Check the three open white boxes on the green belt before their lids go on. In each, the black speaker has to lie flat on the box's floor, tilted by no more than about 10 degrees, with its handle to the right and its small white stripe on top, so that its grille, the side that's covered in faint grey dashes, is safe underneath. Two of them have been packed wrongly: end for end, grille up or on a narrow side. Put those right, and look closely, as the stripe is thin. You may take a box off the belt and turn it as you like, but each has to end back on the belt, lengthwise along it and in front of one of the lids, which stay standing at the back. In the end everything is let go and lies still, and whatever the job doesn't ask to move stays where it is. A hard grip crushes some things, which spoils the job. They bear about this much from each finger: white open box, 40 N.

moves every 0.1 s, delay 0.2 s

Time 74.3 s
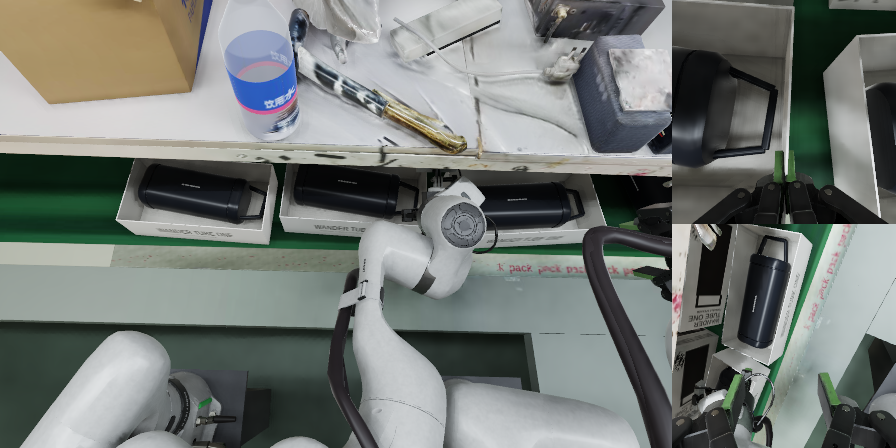C568 R612642297501590543532540414068e565611163 L553717345507589544600491502014e492633216

L498508496499502500510
L498509496
L498509496
L499507496
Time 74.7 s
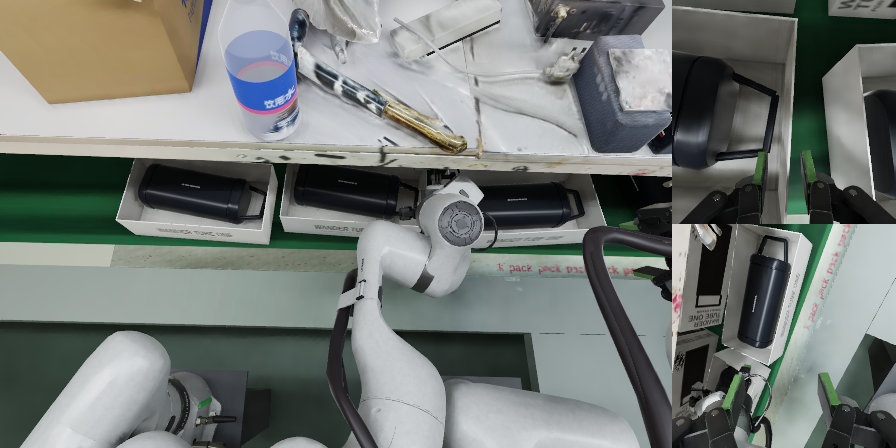C568 R612642297501590543532540414068e565611163 L553716346507589545600491503034e492633216

L500505497
L501502499
hold
hold
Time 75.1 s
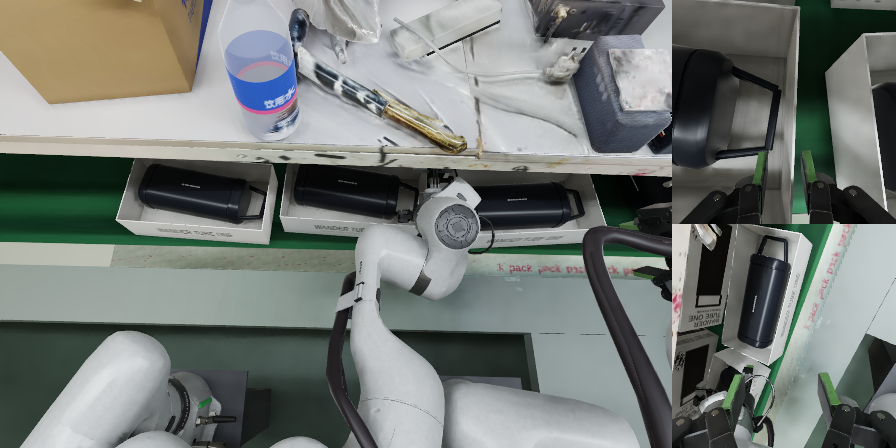C568 R612642297501590543532540414068e565611163 L552718345508589544600491501034e492633216

hold
L500489496
L499479492
L497468486
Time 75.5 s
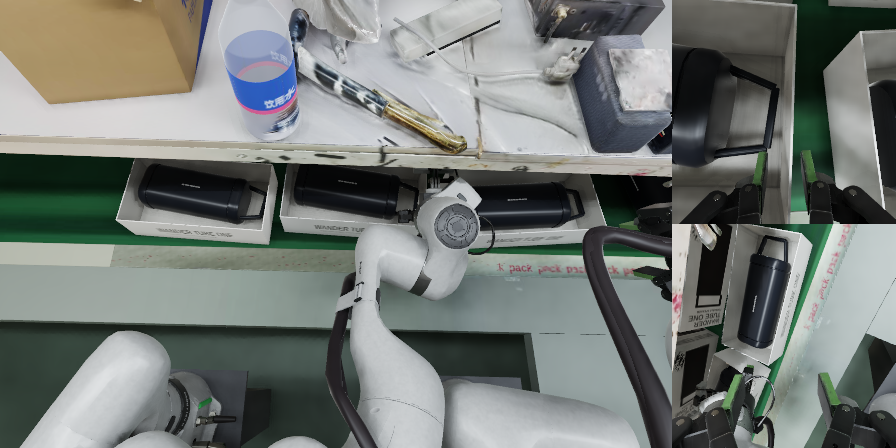C568 R612642297501590543532540414068e565611163 L553718344508590544600490501034e491632216

L495461481
L488459472
L482459465499499502500
L474459459498498503510
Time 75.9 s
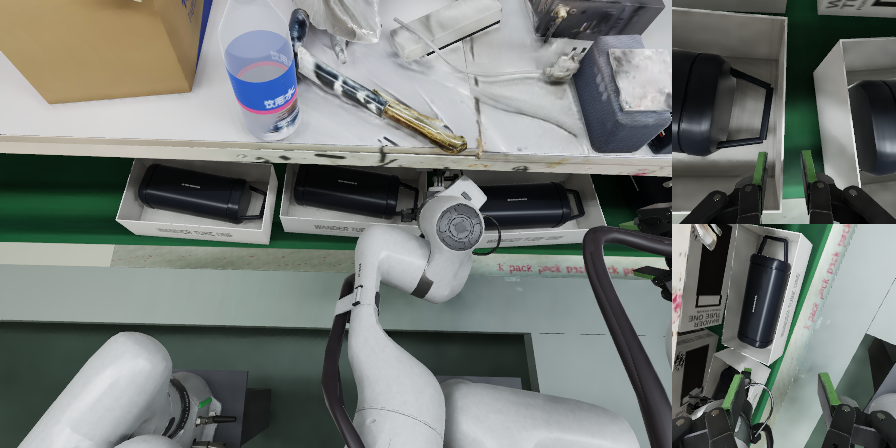C568 R612642297501590543532540414068e565611163 L553709341511589545599488499034e488628211

L470459455498498503510
L467459452499498502514
L466458451499497502506
L473470464499497501500
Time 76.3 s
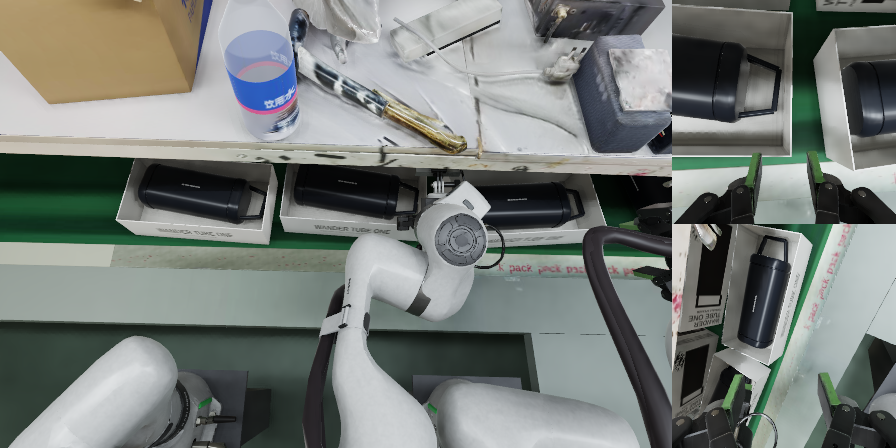C568 R612642297501590543532540414068e565611163 L548697330510589544599489498045e481621201

L481481477499496501500
L489490490499496501500
L493493498500496502500
L496492501500496502500
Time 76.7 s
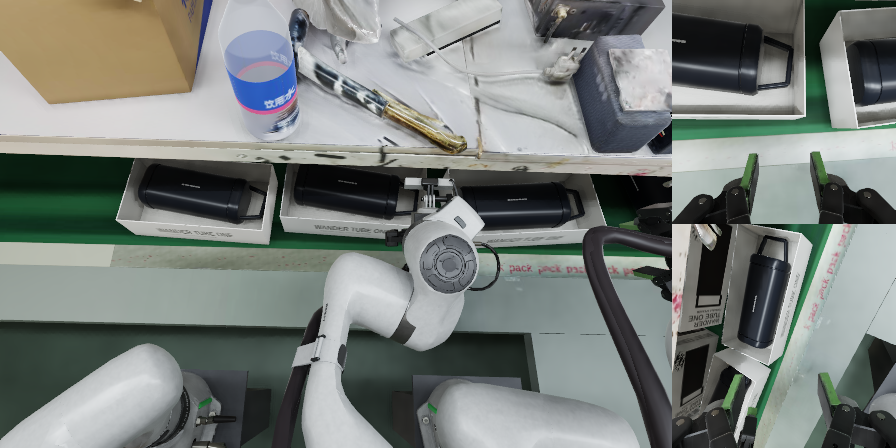C568 R612642297501590543532540414068e565611163 L542692321511590543599489497050e474616193

L498491500500496501500
L500491500501496501500
L502493500
L503496499e500501499
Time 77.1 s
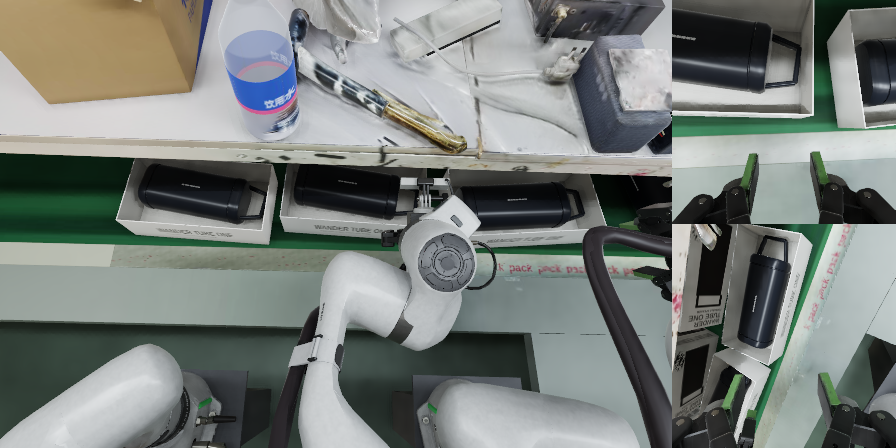C568 R612642297501590543532540414068e565611163 L540691322509590543600490500050e474616193

L502499499e500501499
hold
hold
hold
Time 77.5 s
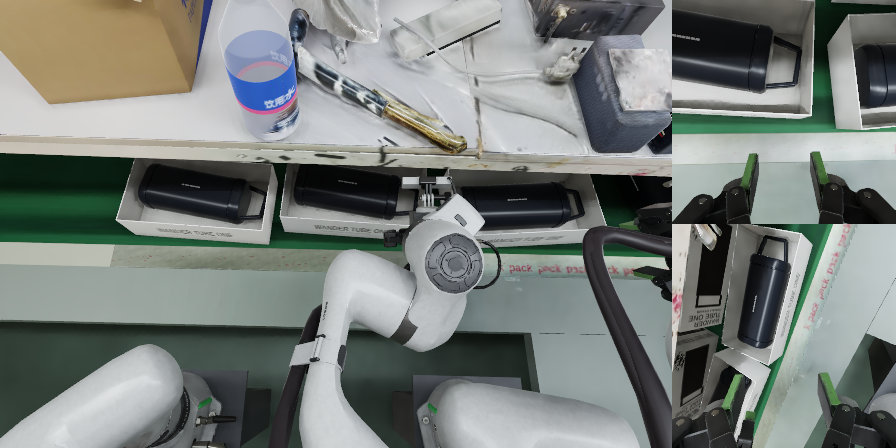C568 R612642297501590543532540414068e565611163 L541689321508590543600491501050e473616193

L500501502
L500501502
L500501502
L500501502
L500501502
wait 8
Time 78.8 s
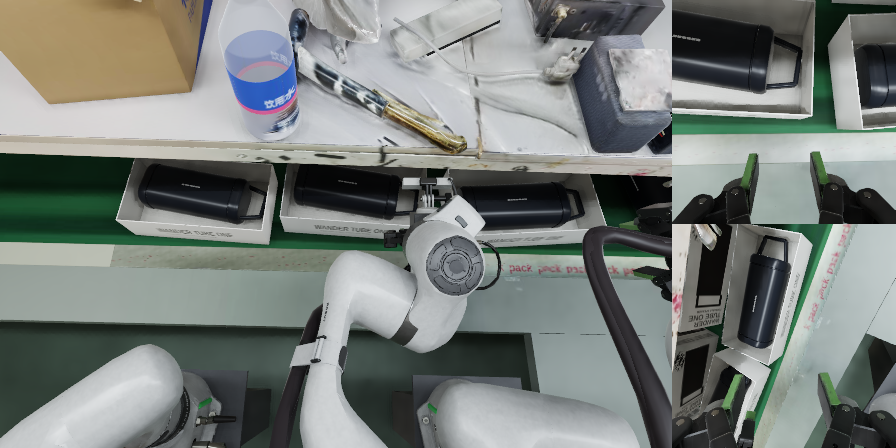C568 R612642297501590543532540414068e565611163 L541690321507589544600491501050e473616193

hold
hold
hold
hold
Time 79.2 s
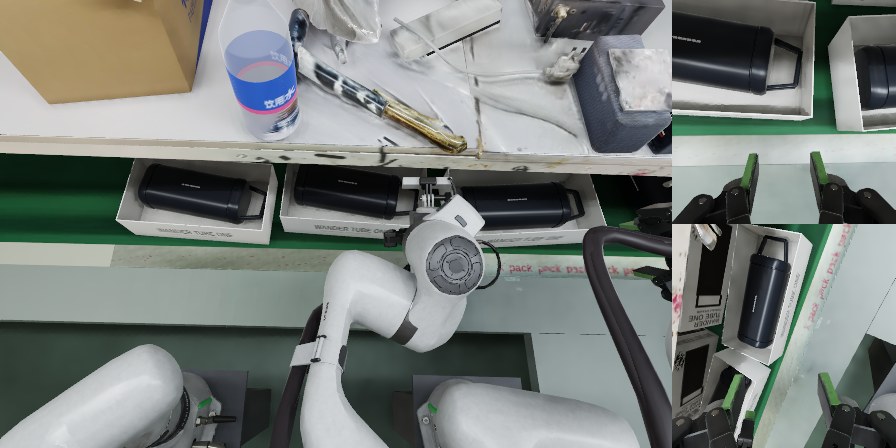C568 R612642297501590543532540414068e565611163 L541690322507589544600491501050e474616193

hold
hold
hold
hold
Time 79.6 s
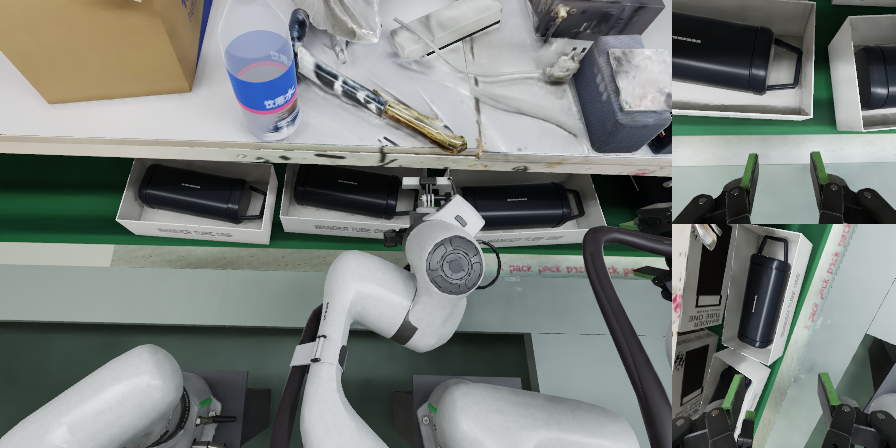C568 R612642297501590543532540414068e565611163 L541690322507589544600491501050e474616193

hold
hold
hold
hold
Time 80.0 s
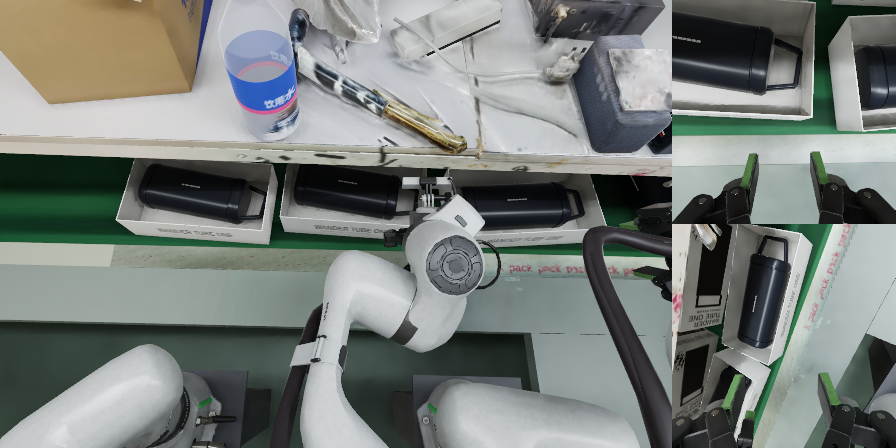C568 R612642297501590543532540414068e565611163 L541690322507589544600491501050e474616193

done
